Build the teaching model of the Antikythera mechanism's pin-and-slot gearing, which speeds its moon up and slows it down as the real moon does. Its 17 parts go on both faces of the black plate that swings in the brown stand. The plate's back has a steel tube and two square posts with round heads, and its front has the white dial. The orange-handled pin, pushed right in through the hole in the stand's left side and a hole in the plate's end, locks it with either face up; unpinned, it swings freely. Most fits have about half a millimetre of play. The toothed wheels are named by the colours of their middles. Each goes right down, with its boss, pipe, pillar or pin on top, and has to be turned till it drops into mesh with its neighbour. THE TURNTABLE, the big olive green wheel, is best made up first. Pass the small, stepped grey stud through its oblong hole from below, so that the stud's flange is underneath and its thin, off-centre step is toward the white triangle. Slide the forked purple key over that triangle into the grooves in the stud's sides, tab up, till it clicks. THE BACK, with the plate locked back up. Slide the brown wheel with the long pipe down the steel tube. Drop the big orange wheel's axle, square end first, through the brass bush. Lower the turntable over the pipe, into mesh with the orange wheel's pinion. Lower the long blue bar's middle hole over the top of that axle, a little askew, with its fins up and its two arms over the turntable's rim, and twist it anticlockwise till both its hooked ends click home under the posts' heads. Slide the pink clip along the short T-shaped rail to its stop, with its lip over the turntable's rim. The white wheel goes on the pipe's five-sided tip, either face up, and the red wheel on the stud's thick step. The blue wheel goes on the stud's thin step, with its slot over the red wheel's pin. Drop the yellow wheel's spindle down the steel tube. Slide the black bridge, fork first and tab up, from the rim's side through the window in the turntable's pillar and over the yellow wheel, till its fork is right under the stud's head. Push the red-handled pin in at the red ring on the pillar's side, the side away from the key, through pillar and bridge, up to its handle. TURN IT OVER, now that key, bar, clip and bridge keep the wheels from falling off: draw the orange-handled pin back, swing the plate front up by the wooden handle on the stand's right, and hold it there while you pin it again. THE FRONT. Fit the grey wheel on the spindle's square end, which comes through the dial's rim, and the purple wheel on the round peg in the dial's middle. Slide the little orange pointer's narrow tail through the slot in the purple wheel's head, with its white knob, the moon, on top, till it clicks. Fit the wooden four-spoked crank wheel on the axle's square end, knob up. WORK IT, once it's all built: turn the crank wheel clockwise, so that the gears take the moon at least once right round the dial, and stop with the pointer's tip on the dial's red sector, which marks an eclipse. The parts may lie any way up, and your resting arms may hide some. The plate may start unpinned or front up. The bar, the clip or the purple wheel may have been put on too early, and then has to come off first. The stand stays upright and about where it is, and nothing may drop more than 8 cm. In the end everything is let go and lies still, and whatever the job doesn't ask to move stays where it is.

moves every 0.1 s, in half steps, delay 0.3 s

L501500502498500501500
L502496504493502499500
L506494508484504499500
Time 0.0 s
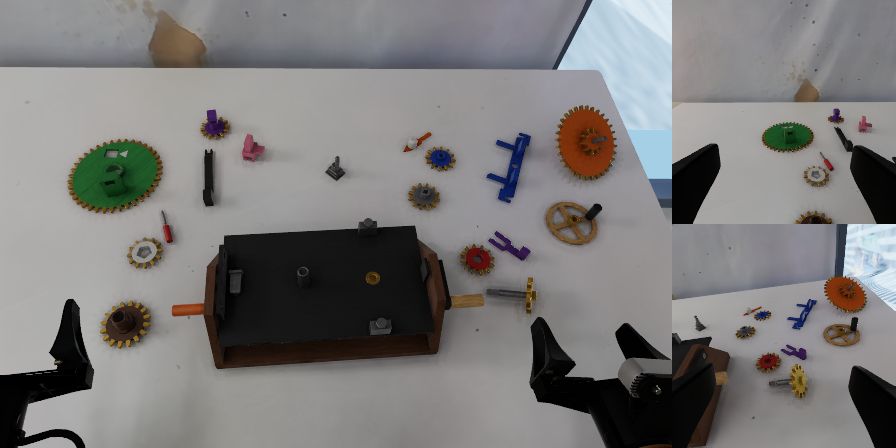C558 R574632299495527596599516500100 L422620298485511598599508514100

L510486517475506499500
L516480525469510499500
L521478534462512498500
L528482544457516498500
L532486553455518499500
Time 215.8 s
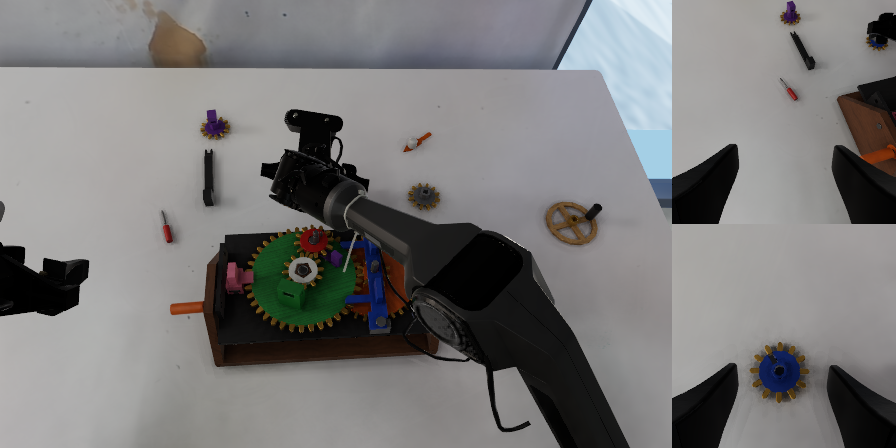C558 R503661375511579560599499483066 L426623317516578561598497478076

R626448485481494498500 L537514611485494505500
R622450473482492500500 L547520604489494505500
R621452467483492501500 L553522601492496506500
R619452457484490503500 L561524595496496506500
R618452450486490504500 L568526592499496507500
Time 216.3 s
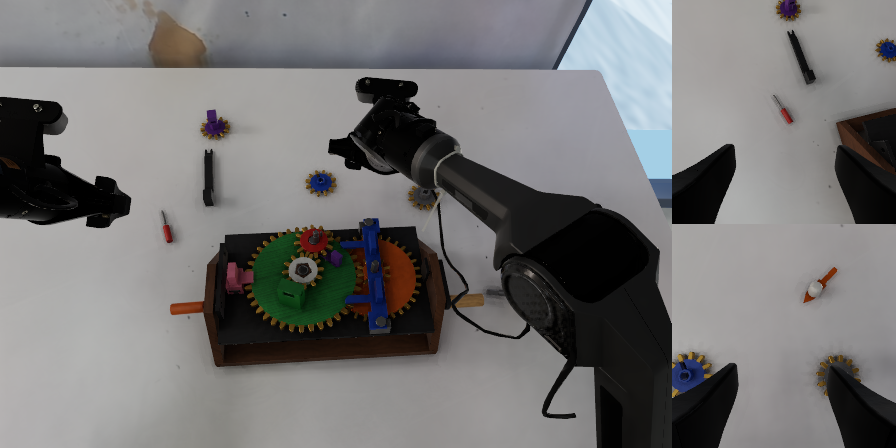C558 R530648373512586549599495486066 L432627340515587546598493482076

R615452439490488507500 L573528585501496506500
R609454431491486509500 L578530580501498506500
R601456423494486510500 L592536578503498505500
R592458419498484510500 L606542578505498506500
R582462412502484510500 L618546572509498505500
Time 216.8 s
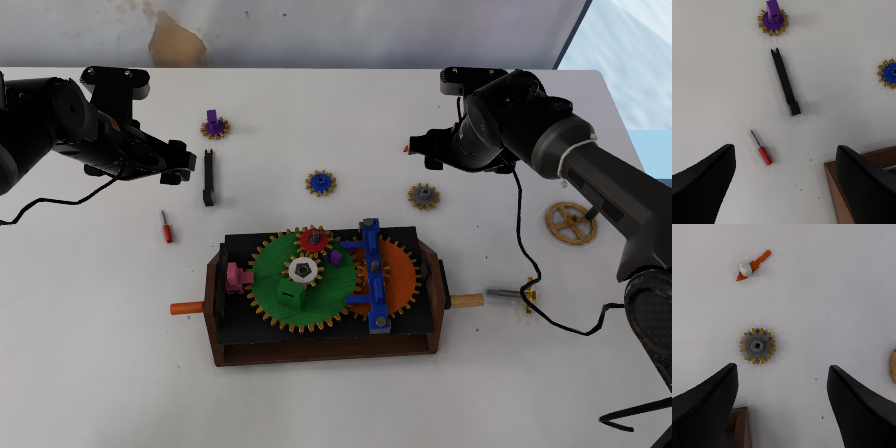C558 R555637361505591541600497493066 L447636357511590541599495484076

R572466410505484511500 L625548567509498505500
R561470409510484511500 L619546554511500504500
R552472409514484511500 L614542543512500501500
R541478410520484508500 L613542533512500501500
R531480412522484505500 L616542529513502500500
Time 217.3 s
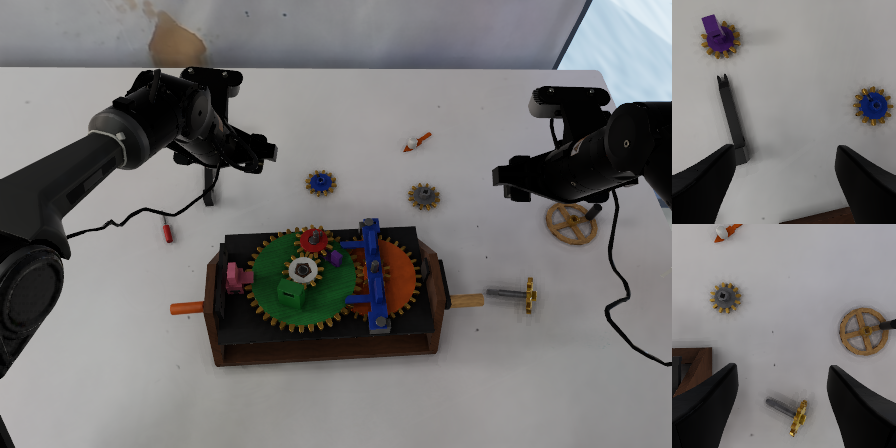C558 R573628339493590542600505505066 L473650371507591541599499484076

R521486419527486501500 L606534523513502498500
R516488426530486499500 L592528516513502498500
R509494440530490497500 L564514514510502498500
R507494455529492495500 L546502513510502498500
R506494471522496496500 L528492511508502498500
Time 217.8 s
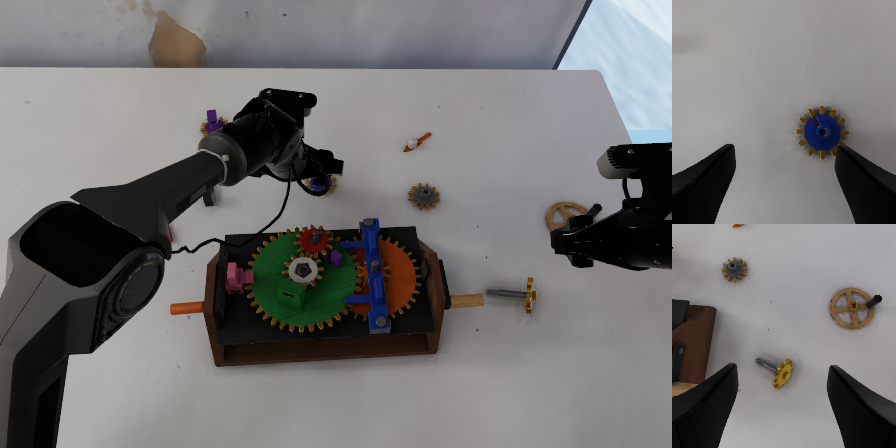C558 R579625320485582555598506517066 L493662374507589544599501484076

R507494481518498496500 L517486512508500498500
R506496493511500499500 L511484510508500498500
L509484509506502499500
R504498503 L508484507506502499500
R502498504 L510484506506502499500
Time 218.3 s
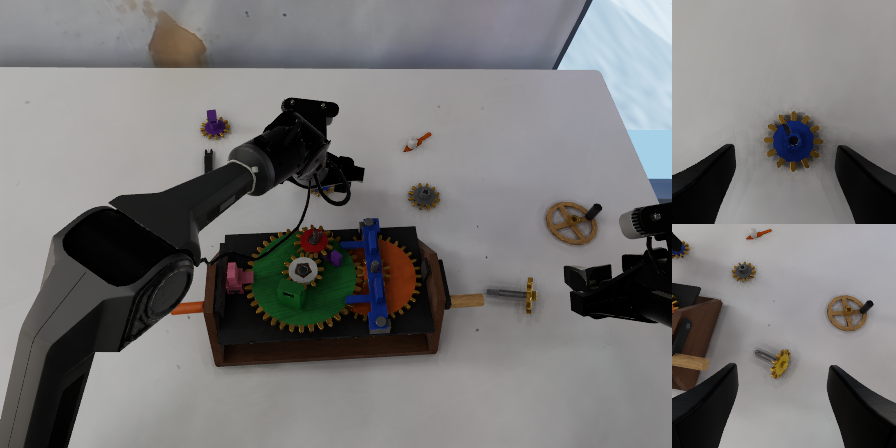C558 R579624313485575565598501522066 L496663374507589546599500484076

R502498504 L509486505506502499500
R502500504 L506488504
R504500503 L504490503
R504500503 L501492502
L500494500
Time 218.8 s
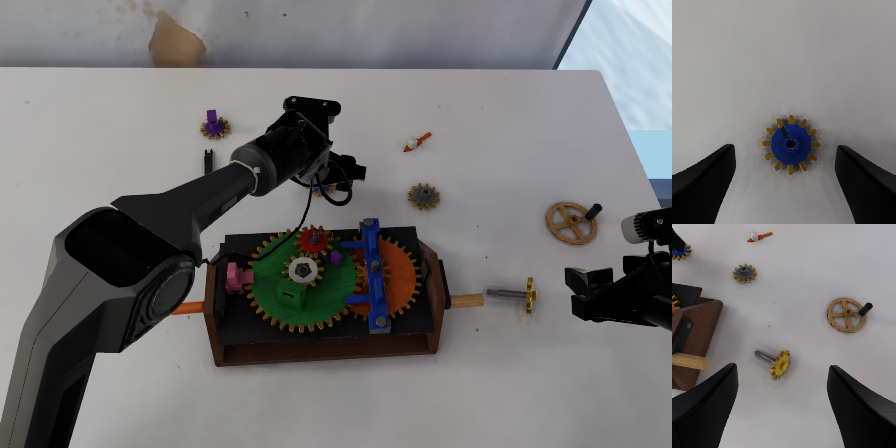C558 R579624313485574565598501522066 L497663375507588547599501484076

hold
hold
hold
hold
hold
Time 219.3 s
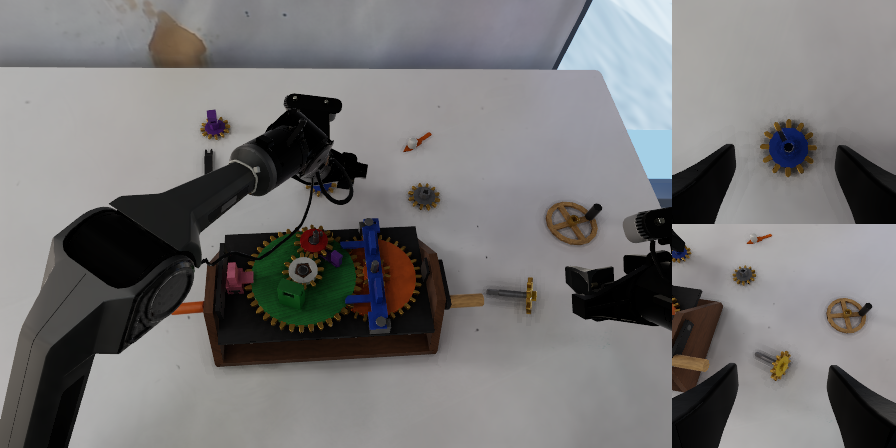C558 R579624313485574565598501521066 L498661375508587548599500484076

L502522504
L508542507
L507552510
L507558510
L504542509
L503528507
L503514505
L503508505
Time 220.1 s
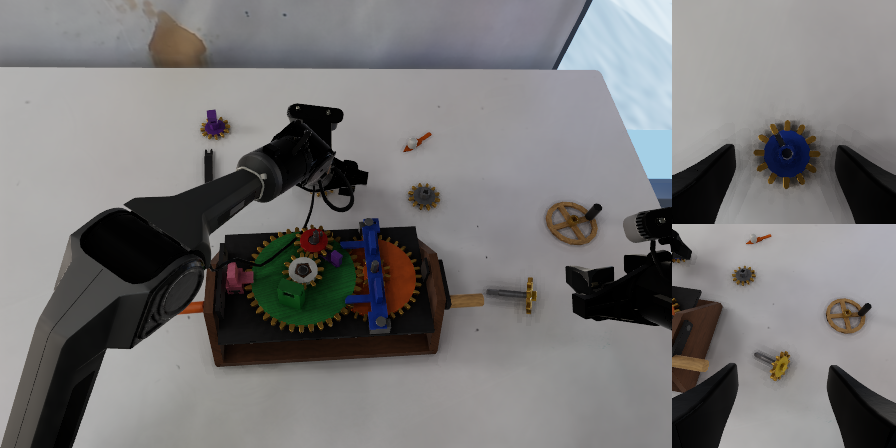C558 R579624314485574566598501521066 L498669376507587548599500484076

L502508504
L501508502
L499510503500500500469
L501510502500500500469
L500508500500500500482
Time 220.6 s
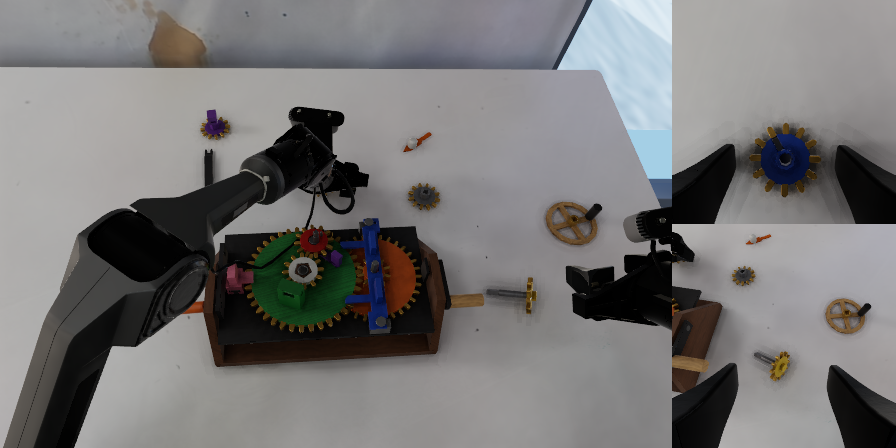C558 R580624314485574566598501521066 L499670377508587549599500484076

L500506500498500501491
L500506500498500501491
L497506499498500501491
L496488495
L496470495
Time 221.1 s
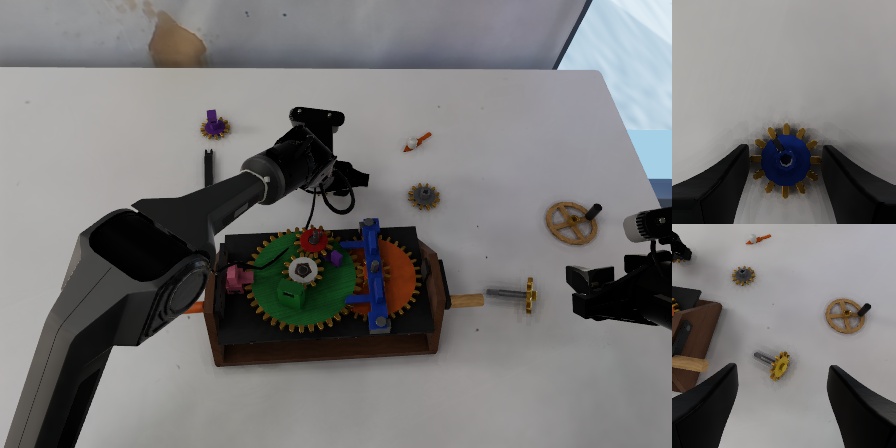C558 R580624314485574566598501521066 L499670378508587549599500484055

L497454495
L498438496
L503444501
L503458501
L503472501
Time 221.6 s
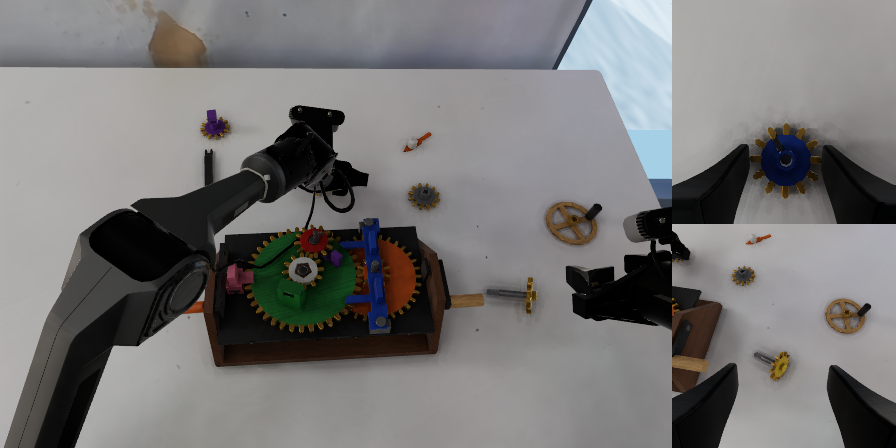C558 R580624314485574566598501521066 L498667377506588548599502484055

L502480499
L500480500
L503480501
L503482501
L501486502
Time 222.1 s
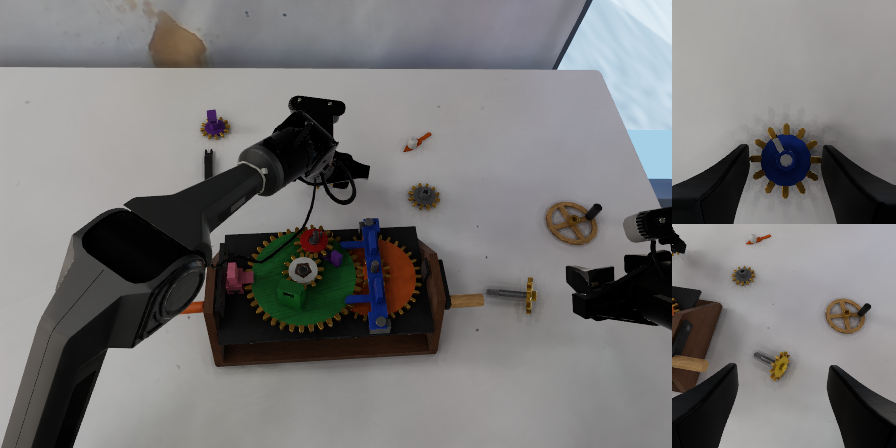C558 R580624314485574566598501521066 L498664377507588548599501484055

L500492500
hold
hold
hold
hold
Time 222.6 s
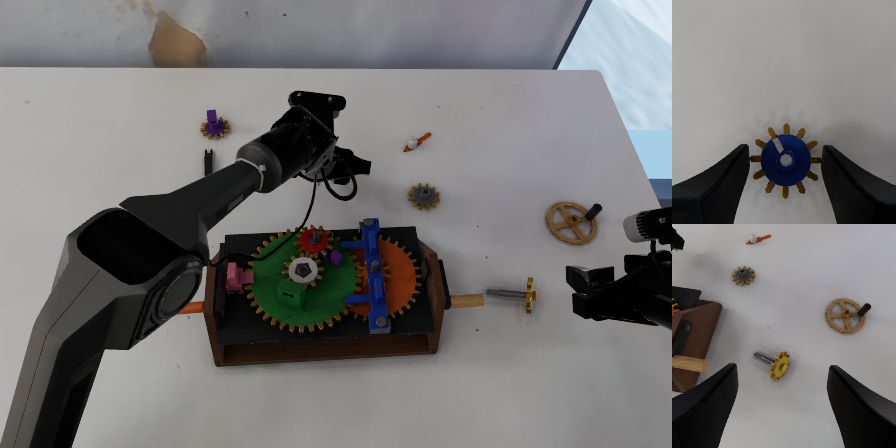C558 R580624314485574566598501521066 L499662377508587548599501484055

L496472478496518502490
L496442453495534504490
L495422434494548505490
L492418428495552504490
L494430421495554504490
L494442417495556504490
L495454411495558503490
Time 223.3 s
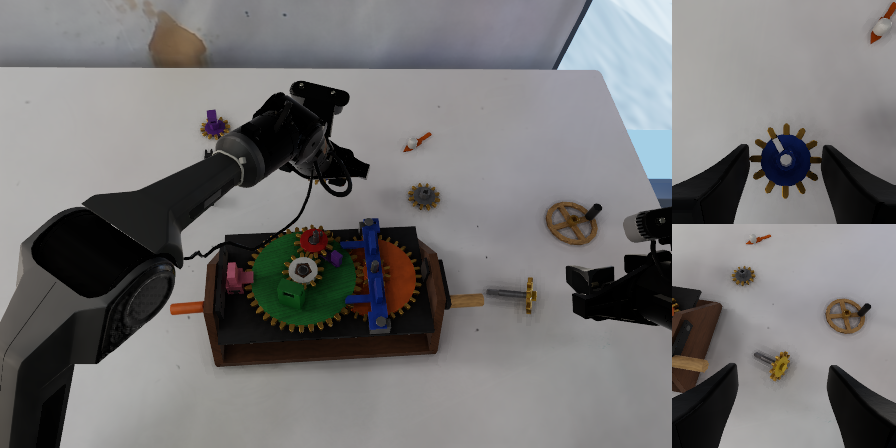C558 R580624314485574566598501521066 L499648367519589543591501458055

L496460409496560502490
L498468408497560499490
L498472408496560497490
L501478409498560496490
L502482406499560494490
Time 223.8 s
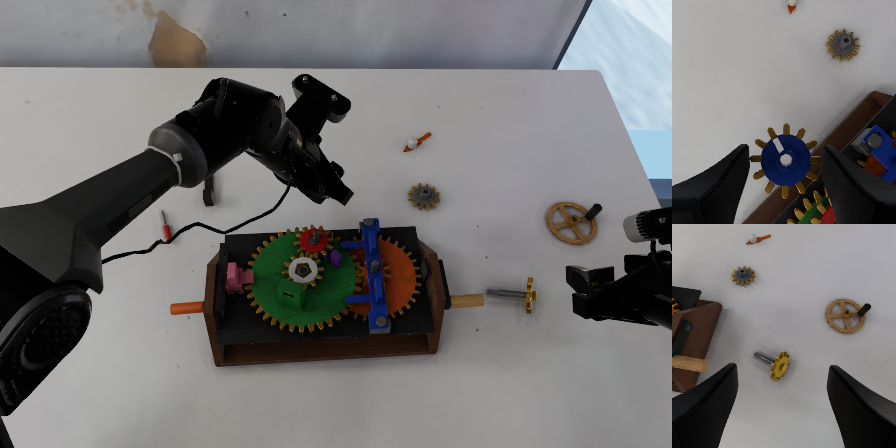C558 R580624314485574566598501521066 L498636349534589530566500425055

L502506430499544494490
L501528455500528496490
L500534478499514498490
L500530491499506498490
L500516500
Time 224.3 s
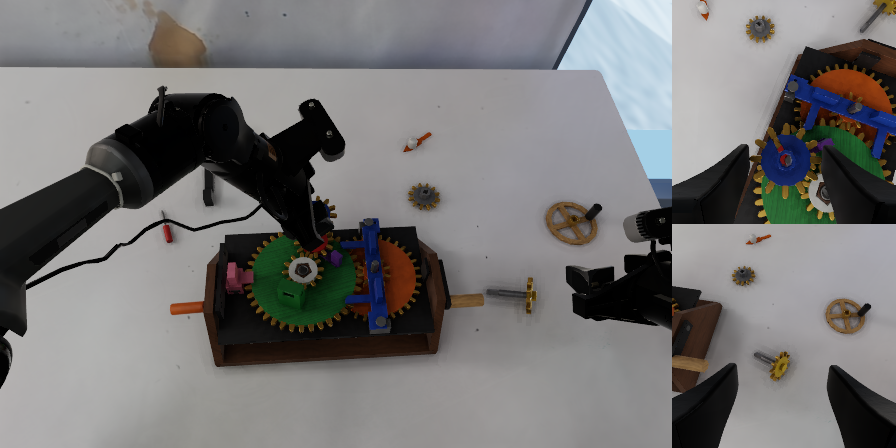C558 R580624314485574566598501521066 L498633335545588517538498408054

L499512503
L499510503
L498510501
L498510501
L498510501
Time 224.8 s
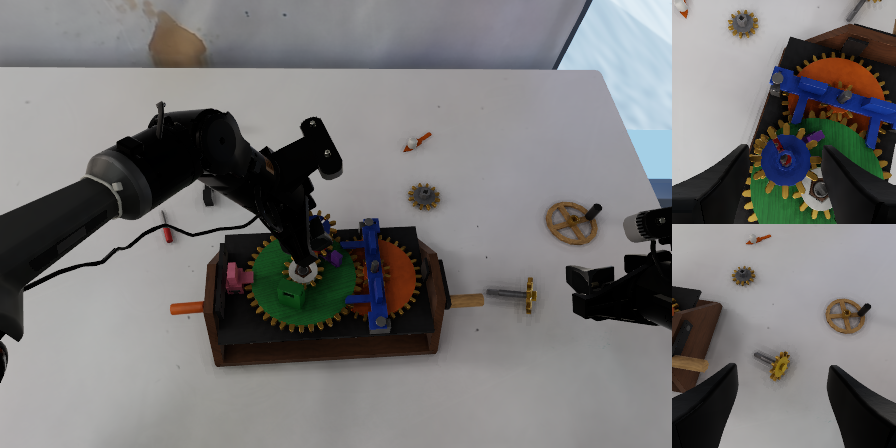C558 R580624314485574566598501521066 L498636333546587515535498406054

L501506502
L501506502
L500504500
L500504500
L500504500
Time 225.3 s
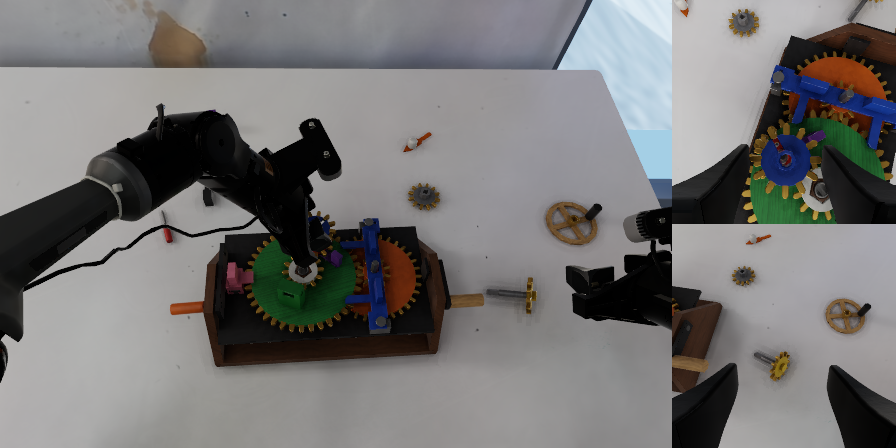C558 R580624314485574566598501521066 L498636334546587516536498407054

hold
hold
hold
hold
hold
L500506500501496502490
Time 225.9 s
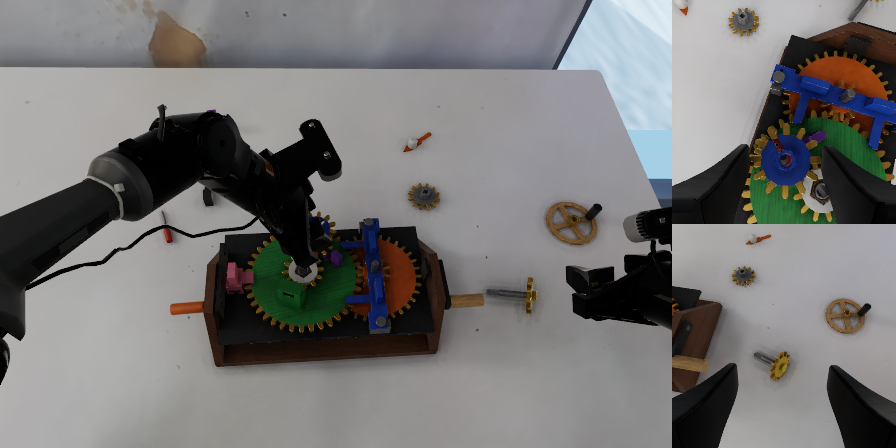C558 R580624314485574566598501521066 L498637334546587515536497407054

L498512501500494504490
L498516501500494504490
L497516499
L499516498
L501516497
L501512497
L500510496
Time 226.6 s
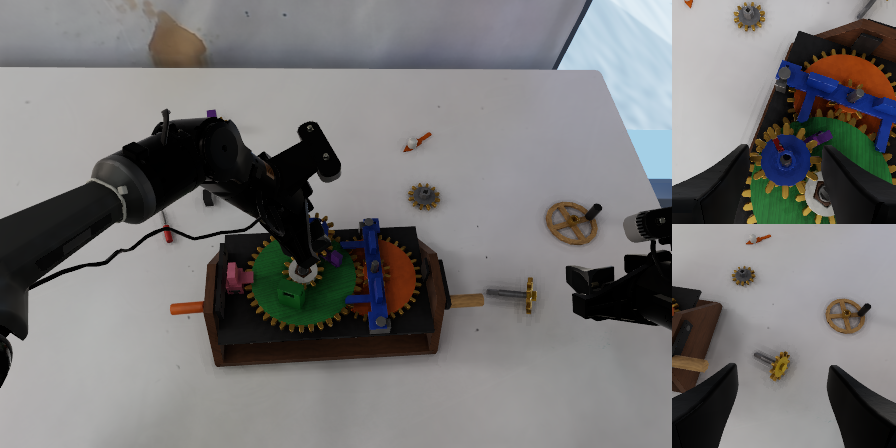C558 R580624314485574566598501521066 L498639334545588517540497408054

L500508496
L500504496
L501504497
L501504497
L501504497
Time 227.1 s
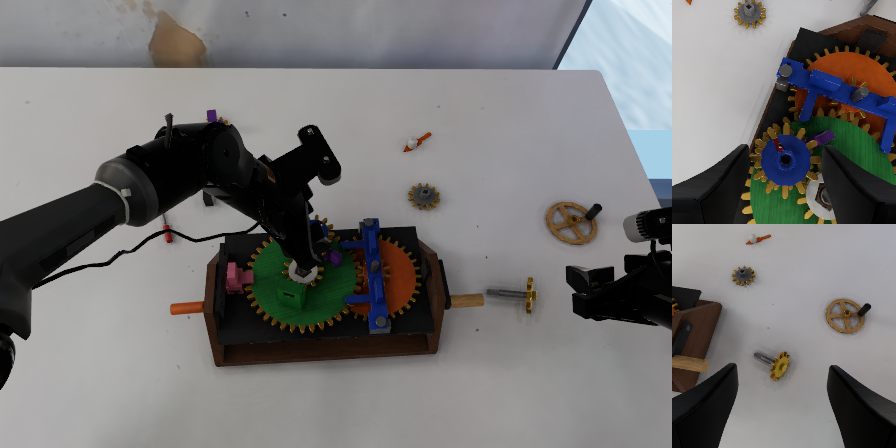C558 R580624314485574566598501521066 L498640334544588517540497408054

hold
hold
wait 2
L500506500
L500512500
L500512500
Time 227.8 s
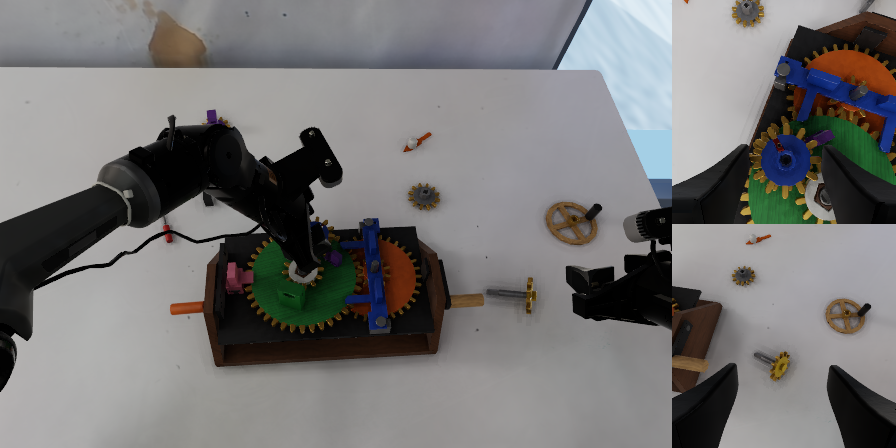C558 R580624314485574566598501521066 L498641334544588517539498408054

L501514502
L500518500
L503514501
L500510500
L502504499
hold
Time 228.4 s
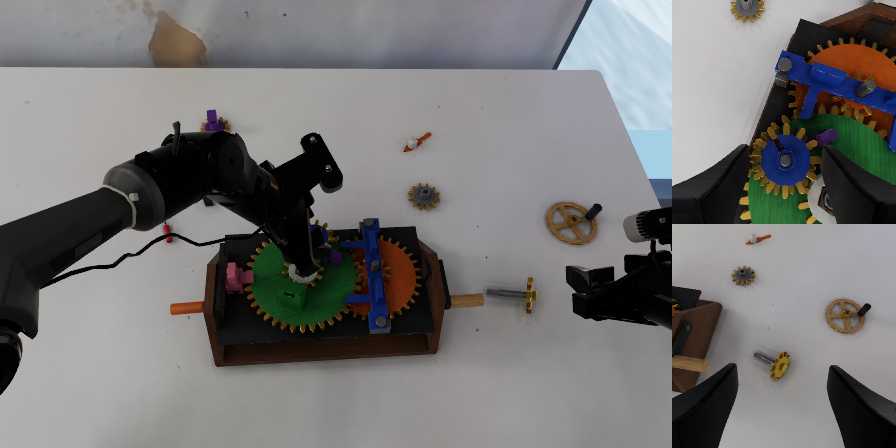C558 R580624314485574566598501521066 L498644334543589517539499408054

hold
hold
L501500502499500498514
L500500500499500498513
L500500500500500500509
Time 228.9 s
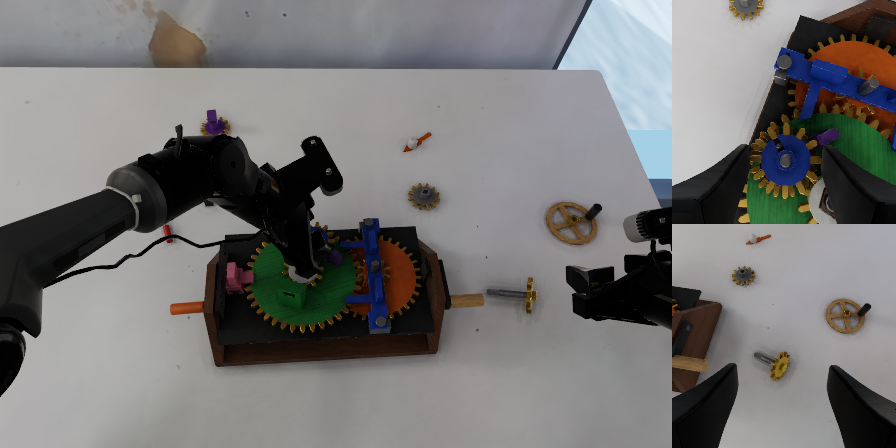C558 R580624314485574566598501521066 L498644334543588517539499408054

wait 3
L494484501
L490470498
L488458497
L485448496503498501500
L490458498
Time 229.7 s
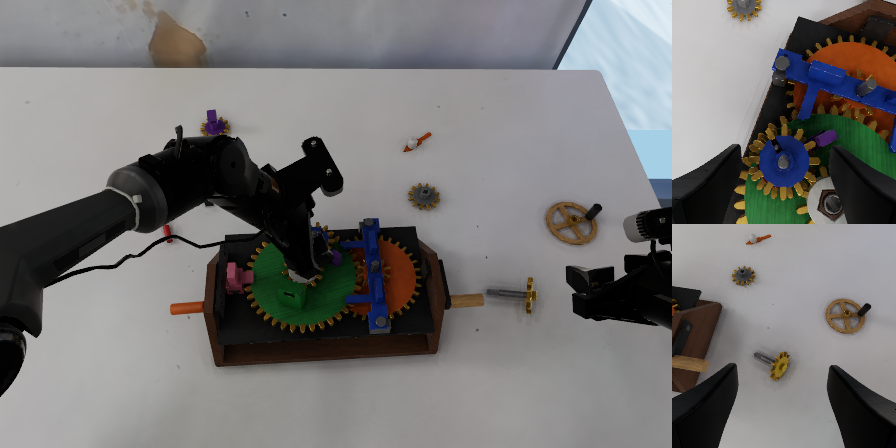C558 R580624314485574566598501521066 L498644333544588516538498408066

L493474499
L496486500
L497488499
L498488501
L498488501
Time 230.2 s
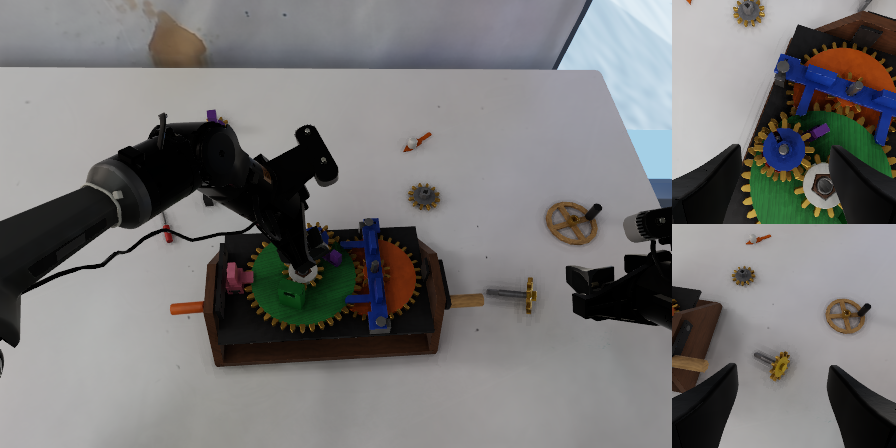C558 R580624314485574566598501521066 L497639333544588517539499408066

L498490501
L498494501
hold
hold
hold
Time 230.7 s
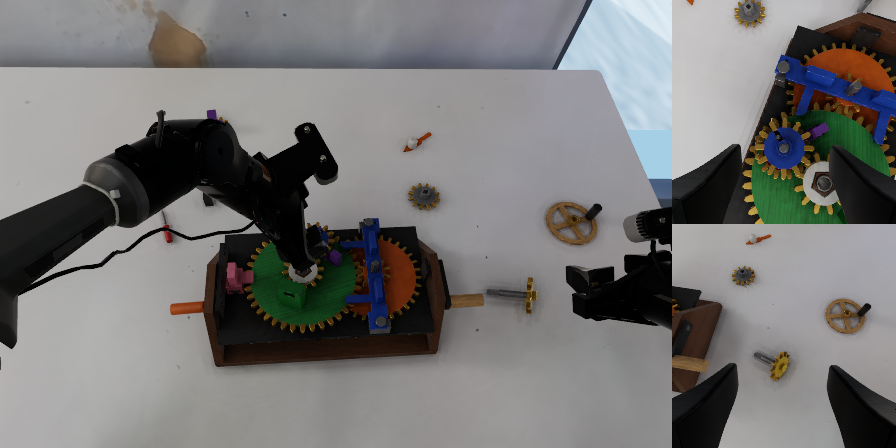C558 R580624314485574566598501521066 L496637333543588518539499408066

hold
R494518507489484492465 L454486506501488497500
R489538514476468483465 L407470513502474495500
R487550519468454475479 L375464511504464494500
R488554521467450473500 L368466503503462492500
R487554519469448473500 L371470490502460490500
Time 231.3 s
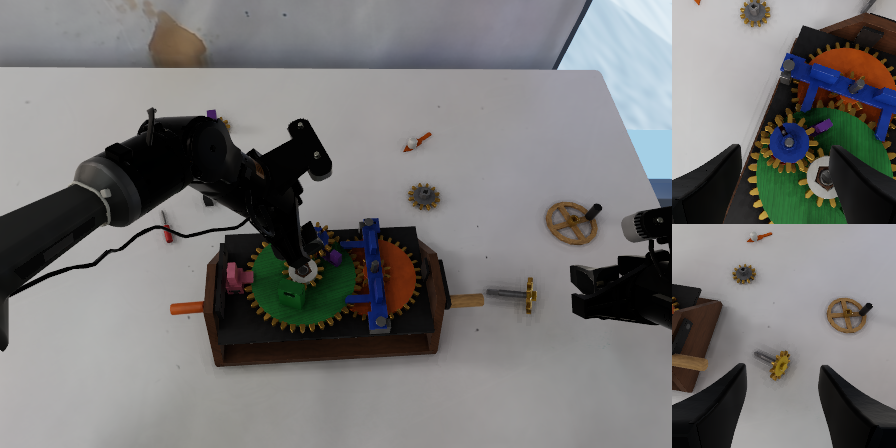C558 R579626314483577561596500527035 L490635335543588522545500411066

R484558517469448473500 L370472482504460489500
R483558515468446471500 L371476471505458491500
R483560515468446471500 L374480463506458490500
R483560515471446472500 L379484451506454490500
R482560513471446472500 L382488443508452489500
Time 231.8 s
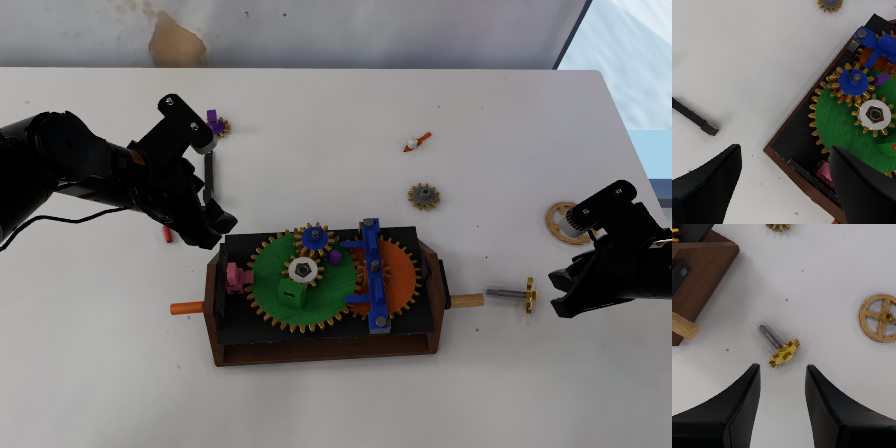C558 R576638319481592535581494559032 L460626334538584538570501429066

R481562511471444472500 L390496431509450491500
R481562511473444471500 L392502423511448490500
R484556508475448474500 L416508427510452493500
R486550507477452475500 L437512437510460493500
R491536504482464482500 L461512456506472495500
